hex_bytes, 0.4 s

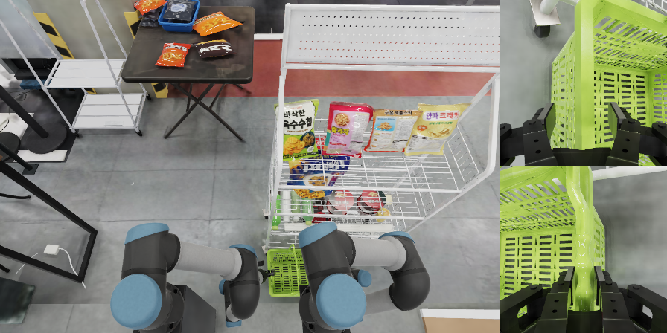R 428 1676 334, -36 88 30, 93 37 2, 18. L 92 1676 327, 45 82 34, 87 -49 2, 49. Camera 1853, -1 85 52, 100 1 0

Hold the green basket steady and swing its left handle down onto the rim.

7FE7F880B7FB8017FFFEA85881A7108048028016BC
